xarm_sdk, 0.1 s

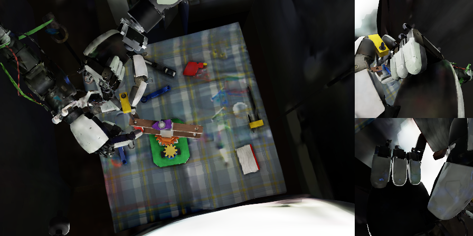R 461 -116 149, 0 100 2, -99 0 12, 45, tips 38 110 73, 40 39 80, 22 77 8, 37 76 -6, 51 75 -20. L 461 -112 337, 87 4 -50, 4 -100 -1, 14, tips 45 -88 66, 42 -46 68, 27 -70 9, 41 -69 -5, 55 -66 -17. Camera 666 -52 1104, -19 5 -98, 23 97 0
right.set_servo_cartesian([460.9, -116.4, 148.6, 81.7, 83.1, 171.5])
right.set_gripper_position(406)
right.move_thumb(37.8, 110.3, 73.2)
right.move_index(40.0, 38.9, 79.8)
right.move_middle(21.8, 77.4, 7.5)
right.move_ring(37.4, 75.9, -5.5)
right.move_little(51.2, 75.0, -19.6)
left.set_servo_cartesian([461.2, -112.0, 336.7, -179.2, -60.2, 1.5])
left.set_gripper_position(123)
left.move_thumb(44.6, -88.1, 65.8)
left.move_index(42.3, -46.0, 67.7)
left.move_middle(26.6, -70.1, 8.6)
left.move_ring(41.1, -68.6, -4.9)
left.move_little(55.0, -66.2, -17.4)

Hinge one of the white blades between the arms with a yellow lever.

right.set_servo_cartesian([460.9, -116.2, 148.5, 81.6, 83.1, 171.4])
right.set_gripper_position(255)
right.move_thumb(37.7, 111.2, 73.3)
right.move_index(40.0, 38.8, 79.8)
left.set_servo_cartesian([461.1, -112.7, 328.7, -178.8, -60.4, 0.8])
left.set_gripper_position(0)
left.move_thumb(44.7, -88.3, 65.7)
left.move_index(42.3, -45.1, 68.0)
